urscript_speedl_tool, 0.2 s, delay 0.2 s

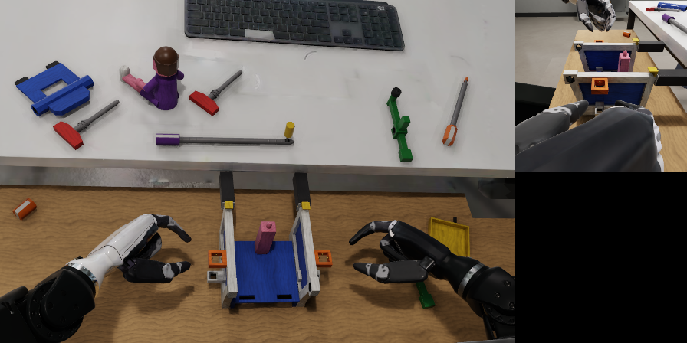R 252 729 385, -94 34 -5, -6 0 100, 32, tips -22 89 167, -23 141 175, -27 102 120, -46 104 116, -64 103 111. L 5 722 366, 87 49 8, -9 -1 100, 32, tips -6 89 165, -5 142 176, 7 99 121, 26 105 118, 44 109 116. Camera 713, 12 81 58, 99 -14 0

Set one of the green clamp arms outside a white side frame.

speedl(in_tool([0.008, 0.028, -0.017, 0.08, -0.17, -0.21]), a=5) # right
rq_move(152) # right
set_thumb([0.000, 0.000, 0.000]) # right
set_index([0.000, 0.000, 0.000]) # right
set_middle([0.000, 0.000, 0.000]) # right
set_ring([0.000, 0.000, 0.000]) # right
set_little([0.000, 0.000, 0.000]) # right
speedl(in_tool([0.004, -0.001, -0.003, -0.03, 0.04, 0.00]), a=5) # left
rq_move(149) # left
set_thumb([0.000, 0.000, 0.000]) # left
set_index([0.000, 0.000, 0.000]) # left
set_middle([0.000, 0.000, 0.000]) # left
set_ring([0.000, 0.000, 0.000]) # left
set_little([0.000, 0.000, 0.000]) # left
